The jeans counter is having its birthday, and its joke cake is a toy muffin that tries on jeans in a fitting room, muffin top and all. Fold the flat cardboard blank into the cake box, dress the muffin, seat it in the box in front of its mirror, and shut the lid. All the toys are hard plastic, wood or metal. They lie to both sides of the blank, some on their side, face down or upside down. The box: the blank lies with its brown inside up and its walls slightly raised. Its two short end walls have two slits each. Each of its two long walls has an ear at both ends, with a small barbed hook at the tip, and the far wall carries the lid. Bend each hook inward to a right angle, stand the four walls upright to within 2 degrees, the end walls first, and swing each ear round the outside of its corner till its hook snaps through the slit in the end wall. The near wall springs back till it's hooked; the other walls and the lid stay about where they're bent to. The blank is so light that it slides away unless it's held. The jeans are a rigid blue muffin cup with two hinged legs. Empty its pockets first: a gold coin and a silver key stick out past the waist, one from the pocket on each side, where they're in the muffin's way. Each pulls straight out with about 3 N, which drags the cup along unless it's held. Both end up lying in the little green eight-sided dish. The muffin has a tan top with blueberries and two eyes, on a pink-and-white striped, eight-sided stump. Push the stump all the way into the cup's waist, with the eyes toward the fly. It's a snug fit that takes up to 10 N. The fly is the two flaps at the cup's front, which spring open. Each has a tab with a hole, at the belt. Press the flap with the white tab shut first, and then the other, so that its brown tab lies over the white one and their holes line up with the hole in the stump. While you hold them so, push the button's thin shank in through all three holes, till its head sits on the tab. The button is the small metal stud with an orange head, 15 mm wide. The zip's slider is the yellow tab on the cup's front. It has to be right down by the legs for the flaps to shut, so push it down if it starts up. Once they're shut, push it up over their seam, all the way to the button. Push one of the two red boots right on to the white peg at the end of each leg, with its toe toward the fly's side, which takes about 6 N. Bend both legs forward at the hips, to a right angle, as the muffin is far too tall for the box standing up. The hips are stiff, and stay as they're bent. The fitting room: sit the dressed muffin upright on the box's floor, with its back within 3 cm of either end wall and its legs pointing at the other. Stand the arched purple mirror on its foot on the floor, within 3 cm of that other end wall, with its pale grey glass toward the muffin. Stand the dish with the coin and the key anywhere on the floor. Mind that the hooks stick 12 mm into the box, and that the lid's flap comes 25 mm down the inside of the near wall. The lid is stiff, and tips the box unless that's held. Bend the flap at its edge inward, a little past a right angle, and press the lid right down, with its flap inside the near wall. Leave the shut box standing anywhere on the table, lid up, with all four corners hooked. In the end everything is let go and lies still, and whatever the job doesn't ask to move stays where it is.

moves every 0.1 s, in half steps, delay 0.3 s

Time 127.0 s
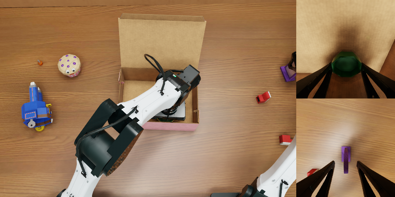C570 R630707351495597524598500520050 L517722311499600499600501495059

L498504496
L497504498
L497504498
L497504498
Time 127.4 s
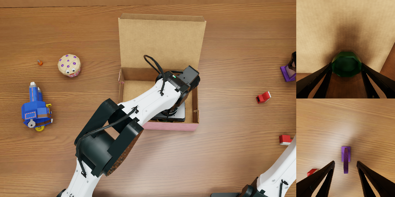C570 R630707351495597524598500520050 L518723310500600498600500495059

L497504498
L497504498
L497504498
L497502498
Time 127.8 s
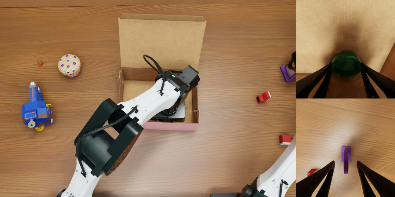C570 R630707351495597524598500520050 L518723310500600497600500495059

L497504498
L497504498
R500500500500498500460 L497504498
R500500500500498500460 L497504498
R500500500501498498471 L497504498
R502498501501498498490 L497502498
R500498500501498498492 L497504498
R500498500501498498492 L497504498
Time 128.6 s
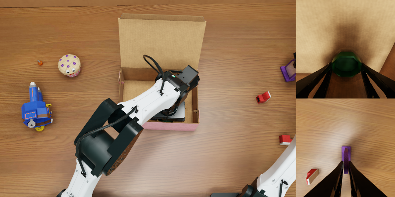C570 R629708351495597523598501520010 L518723310500600497600499495059

R500498500500498500492 L497504498
L497502498
L497502498
L497504498
L497504498
L497504498
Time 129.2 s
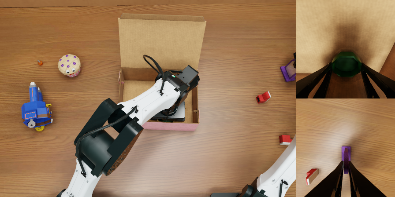C570 R630708351495597524598500521009 L518723310500600497600499495059

L497504498
L497504498
L497504498
L497504498
L497502498
L497504498
L497502498
L497504498
L497504498499500502526
L497504498499500502526
L497502498499500502521
L502496504
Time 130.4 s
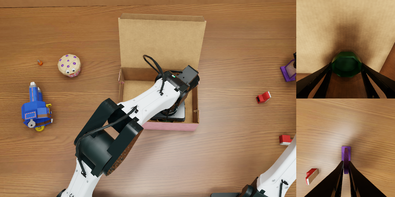C570 R630708351495597524598500521009 L518723310500600497600499495061

L502496504
L502496504
L502478504
L502460504
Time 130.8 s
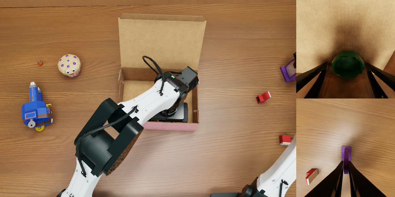C570 R629708351495597523598500521009 L517724309500600496600500495083

L507444508
L514430518509500494500
R502472501 L517438520512500491500
R500444500 L516448519512500491500
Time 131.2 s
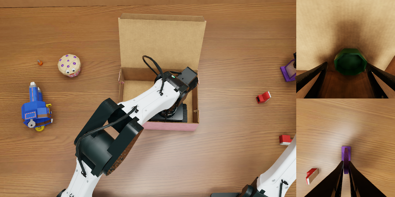C570 R629708351495597523598500521009 L516723307497600493600502495084

R487408500504504498492 L514404518512500491500
R472388497505506496492 L516356519512500491500
R450374490505508496492 L487344528517500488500
R434352491509510494492 L453356530519500484500
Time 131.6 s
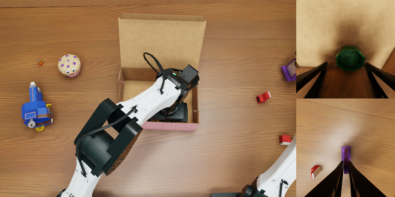C570 R629703350494597522598502521009 L515720307496600491600504495084

R427360491513510492492 L423392523516502489500
R428384489516512492492 L414420518512502491500
R427412481510512493492 L414442506508506496500
R444446475504512498492 L437456501507506498500
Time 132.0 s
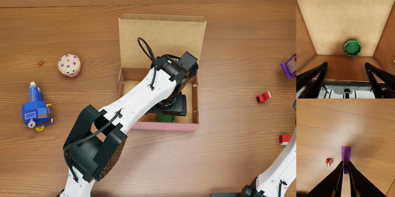C570 R621689348492598518598504519009 L511703309498600493600502497084

R440470470501512498492 L437454501507506498500
R432484464498512499492 L430452500507506498500
R417482464501512498492 L413448503508504496500
R435474474504510498492 L436452505511504496500
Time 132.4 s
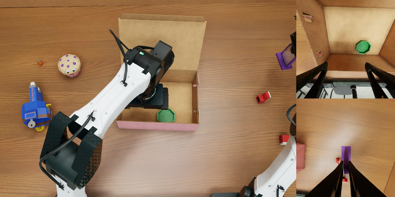C570 R611677347495597524599501516009 L499697310499600494600500497084

R437474471504512498492 L437452501510504497500
R435480467504512498492 L431454499510502500500
R419486462502512497492 L413450500513498500500
R437482471504510498492 L434454501513500500500
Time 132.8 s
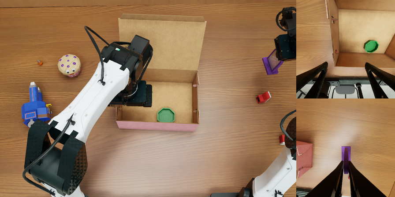C570 R599677344495597522599502514009 L487693311500600494600499498084

R440482470505512496492 L433454500513500500500
R439486467505514496492 L428458499513500502500
R423488463502512497492 L411454499513496502500
R443486470504512498492 L432458497512498504500
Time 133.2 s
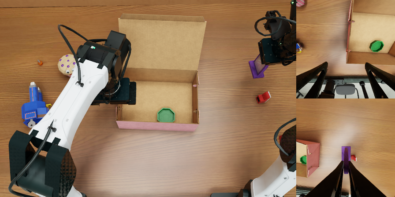C570 R587676340495597522599502512009 L477689311502600496600498500084

R444486471504512498492 L431460499512498504500
R441490466504514498492 L424462498512498504500
R425490464504512498492 L407458498514496505500
R445488469507512498492 L431460496514500505500
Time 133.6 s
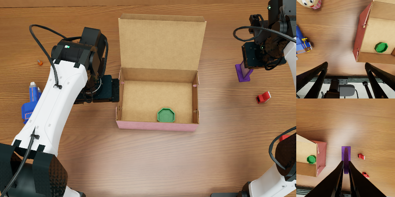C570 R576676337496597522599502510009 L466685311502600499600498504084

R447488471507514498492 L431470496514500505500
R444490468505516496492 L425478497514500505500
R427490463504514498492 L408482496512496507500
R448490469504514498492 L433480500514500505500
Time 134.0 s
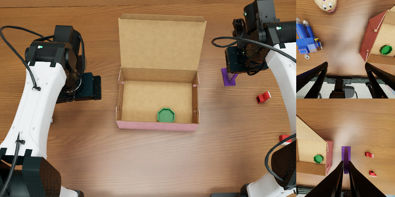C570 R564676333497597522600502508009 L454683312502600501600497509084

R454492468504516498492 L434490501514500505500
R449494465504516498492 L429500502515498506500
R433496460504514498492 L416506500515496506500
R451494466504512498492 L440498497511498506500
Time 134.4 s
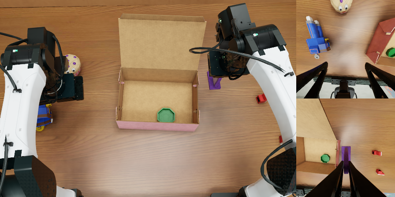C570 R553676330497597523600502505009 L442683312502600503599498513084

R457502468504514498492 L441500499511500506500
R454510468505516496492 L435508504512500507500
R441516466504514495492 L424516501511496506500
R455514474504514498492 L443512500508498503500
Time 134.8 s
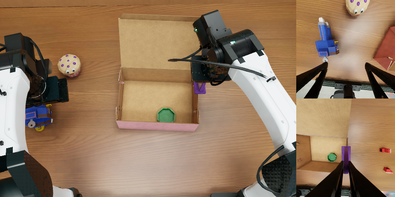C570 R541676326498597523600502503009 L431687312501600507599498517084

R484512485502512497492 L452512501506500502500
R504512495501512496492 L458514503506500502500
R509512494502508494492 L460512503506500502500
R508512493502506494492 L469510502
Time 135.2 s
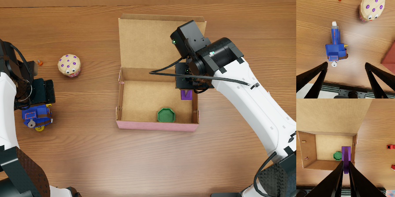C570 R531677322498597524600502500009 L420690312498599511598499521084

R508512493502504494492 L473506502506502499500
R508510493501502496492 L478504503
R506504495 L480502503506500499500
R504498498 L482502504
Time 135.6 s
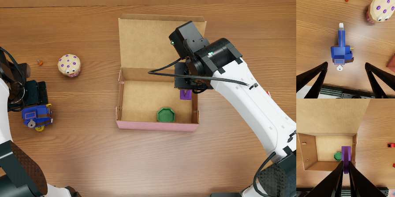C570 R531678322499597524600502497009 L414693312497599513598500522084

R501496498 L482502504
R501494498 L482502504504500501500
R501492498 L486500505
R501492498 L490496503
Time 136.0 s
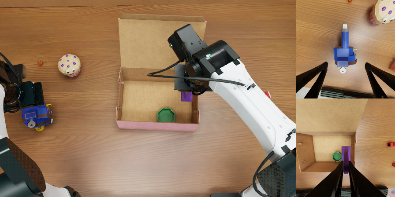C570 R532679322501597524600500496009 L411695312498599513597499522084

R500492500 L494494501
R500494500 L496494502
L496494502
L496494502
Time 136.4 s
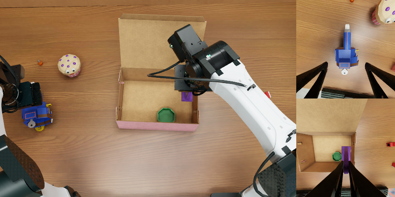C570 R532679321501597524600500496009 L410696313498599514597499523084

L496494502
L499494502
L499494502
L500494500
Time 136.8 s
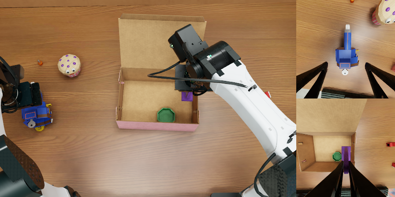C570 R532679321501597525600500496009 L409696313498599514597499523084

L500494500
L500494500
L500494500
L500494500
L500494500
L500494500
L500496500
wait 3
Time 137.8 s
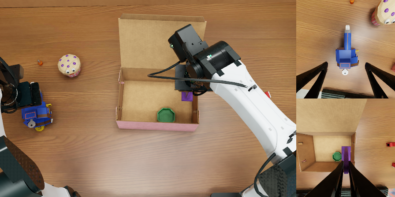C570 R532679321501597525600500496009 L409695313498599515597499522084

R497518500503500500492
R497536500
R499564494501500498492
R503584490
R504592488496500495492
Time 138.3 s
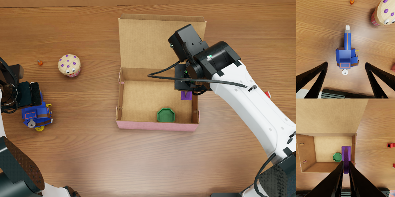C570 R532679322500596527600501496009 L409695313498599515597499522084

R505584486496500495492
R507566488496500495492
R507560488495500494492
R504554491496500495492
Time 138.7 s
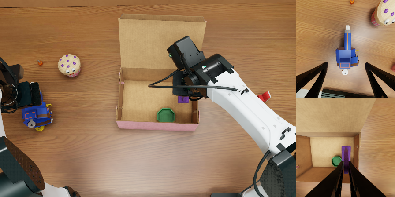C570 R531690323498596529600503497009 L409695313498599515597499522084

R506556489495502494492
R507554488493502492492
R506552489493500492492
R506546489493500492492
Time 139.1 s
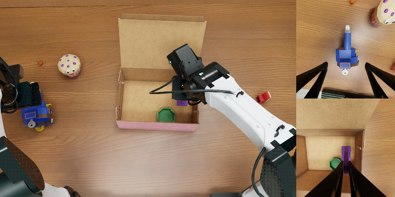C570 R531697323498596530600503497009 L409695313498599515597499522084

R507546488492500491492
R507548488492502491492
R506552489493500492492
R507554488492500491492
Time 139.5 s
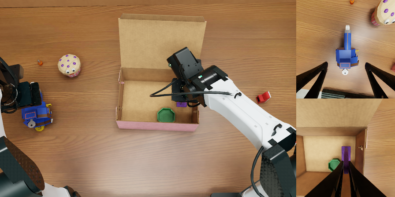C570 R531699323497595530600504497009 L409695313498599515597499522084

R510548487492502491492
R508542489492502491492
R508536489493500492492
R507534490493500492492
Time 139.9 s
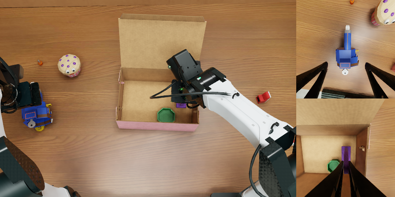C570 R531702323498595530600504497009 L409695313498599515597499522084

R508534489493502492492
R507534488493502492492
R506528489493500492492
R504516495
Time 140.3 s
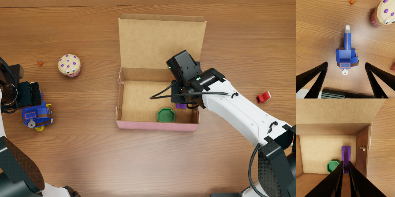C570 R531703323498595530600503497009 L409695313498599515597499522084

R503506500
hold
hold
hold
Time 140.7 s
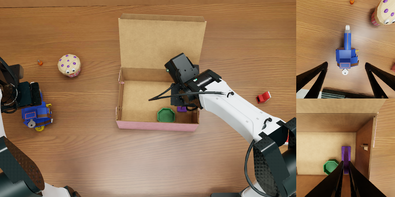C570 R532706321500596527600500497009 L409695313498599515597499522084

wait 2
R503500500 L498528503
R506500499 L496550505500498500500
R506498499 L500550500
R508498499 L501552498494498498500
R512498501 L499554502494496498500
R513498500 L501558498492496497500
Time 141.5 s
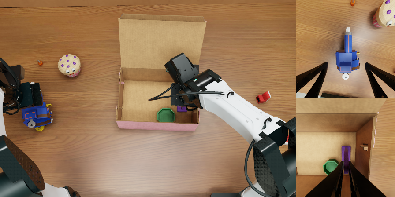C570 R532706321500596527600500497009 L409699314496598518598500522084

R513500500 L502558497491498496500
R512502497 L501550498491498496500
R512502497 L503544500492498497500
R514502498 L503542500492498497500
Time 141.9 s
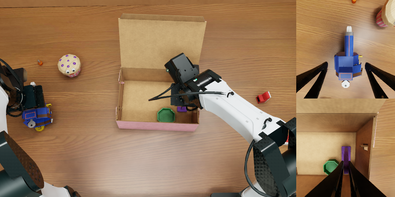C570 R532706321500596527600500497009 L408704315495598519597500523084

R514504498 L502536497492498497500
R514502498 L502538497491498496500
R514504498 L502538497492498497500
R514504498 L504538498492498497500
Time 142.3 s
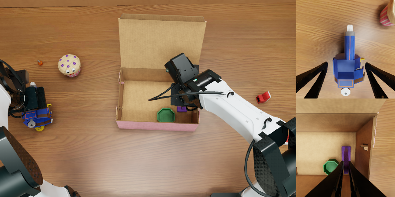C570 R532706321500596527600500497009 L408708315495598519597500523084

R514504498 L505534496491498496500
R514504498 L504528495491498496500
R514504498 L502524497492498497500
R514504498 L502522497494498498500
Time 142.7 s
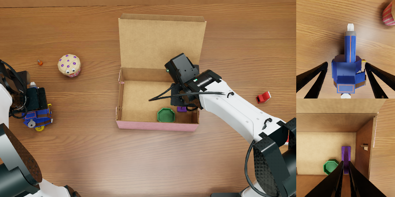C570 R532706321500596527600501497009 L408710316496598519597500523084

R514502498 L502522497494498498500
R514502498 L502522497492498497500
R514504498 L502518497494498498500
R514502498 L501510498
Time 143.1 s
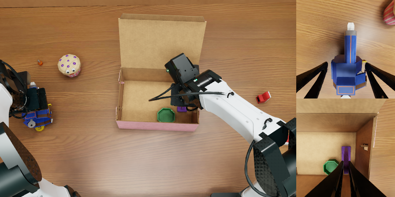C570 R532706321500596527600501497009 L408711315496598518597500523084

R514504498
R514504498
R514504498
R514504498
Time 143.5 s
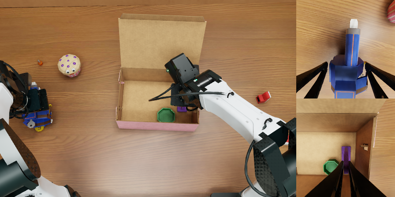C570 R532706321500596527600501497009 L408713315497599516597499524084

R514502498
R514498498 L500500500500502500460
R514494498 L500500500500502500460
R514490498 L498500499500502500460
R514488498 L498500499500500500460
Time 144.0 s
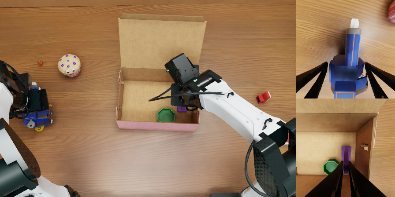C570 R532706321500596527600501497009 L408713315497599516597499525079

R514486501 L500500500500500500460
R514486501
R512486501
R510486500
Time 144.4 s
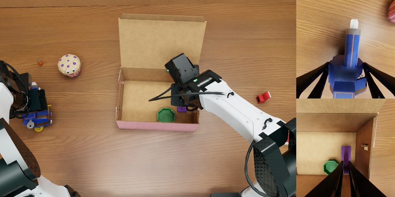C570 R532706321500596527600500497009 L408713315497599516597499525074

R510490500
R510494500
R507498500
R506502499
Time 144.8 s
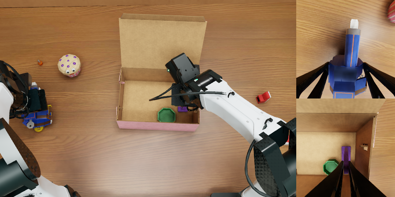C570 R532706321501596527600500497009 L408713315497599516597499525074

R507502498
R507502498
R507502498
R507502498
R507502498
R507502498
R504502498
R504502498
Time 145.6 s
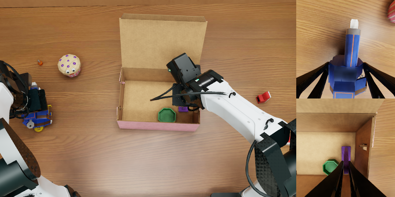C570 R533706321500596527600500497009 L408713315497599516597499525074

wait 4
R501502498500500500514 L500476500
R501502498500502500512 L498454499
R498484499500500500509 L522432501503510502490
R486452509504500505500 L543414509511518506490
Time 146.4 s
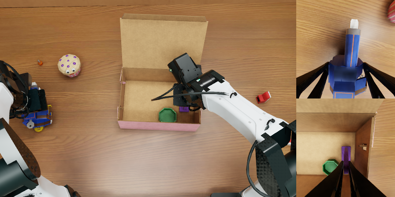C570 R534707321501596527600500497010 L408713315497599516597499525074

R481440516507500508500 L561406515518526509490
R474430525512500511500 L570406517523530510490
R472426527513500512500 L574420508521532508490
R472432527513500512500 L558446499514524505490
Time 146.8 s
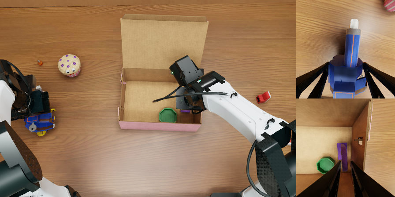C570 R537708318505597522600495497020 L414709312500600510598498520074

R472442527516500512500 L559454494512526504490
R474452525516500512500 L565450496513528502490
R476454522513500512500 L578442493515532504490
R474448521517490518500 L581438495516534502490
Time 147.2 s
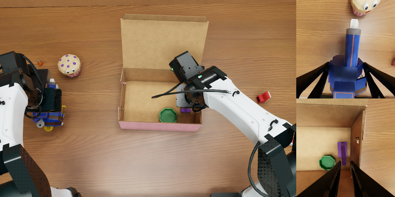C570 R537704318506598521600495497020 L425701313499599516600500505074

R470442520520480523500 L582440494517536500490
R471444516519474524500 L575446493514534501490
R477462500513468522500 L579446491516536499490
R479478492510462520500 L582446491516538499490
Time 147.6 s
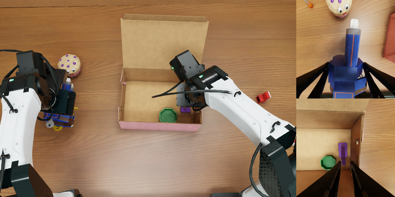C570 R536701320504597525600497498020 L437696311501598519599502488074

R478484489508464519500 L575446493517534498490
R474480488511462518500 L575444493515534496490
R473476490513460520500 L579442494515536496490
R476478489512462517500 L574440498516534495490
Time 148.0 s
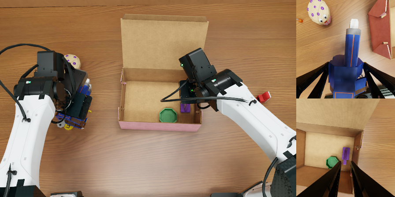C570 R536696322492594534599504511020 L449691310503598521595503469074

R474478488515462516500 L576430505522534494490
R472478487517460518500 L581422505523536492490
R474478488515464516500 L578424506522534491490
R474478488516462515500 L579424504522534491490
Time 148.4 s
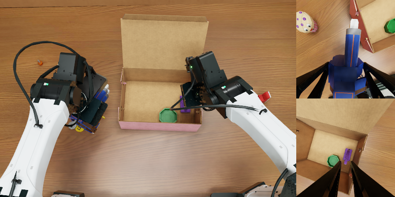C570 R535693321482590538596508527020 L460689307507598519588504452074

R472480487519462514500 L583424502520536490490
R474480485518462513500 L580428500520536490490
R472480484518462513500 L583428499518536489490
R471478486520462513500 L587432497517536488490
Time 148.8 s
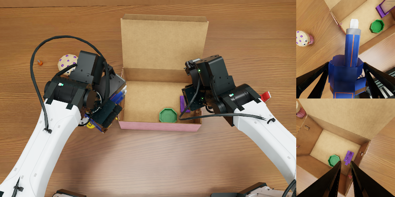C570 R534691321472586543590509542020 L472683306511597522577506437074

R472480484519464512500 L588434498516534489490
R470478483523460512500 L562448501511524488490
R470478483529456511500 L533458502510514490490
R468478479532452511500 L518464503507506490490
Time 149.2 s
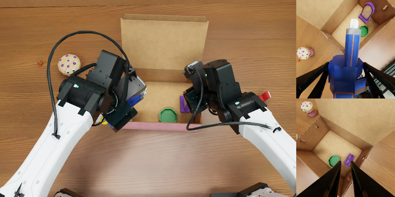C570 R533690320463580547583506556020 L484677305516596524564509424074

R467478478533450509500 L514464505507504490490
R465478477534450508500 L514464505507504490490
R466478475535450506500 L514464505509504492490
R468478473538452506500 L512470504507504490490
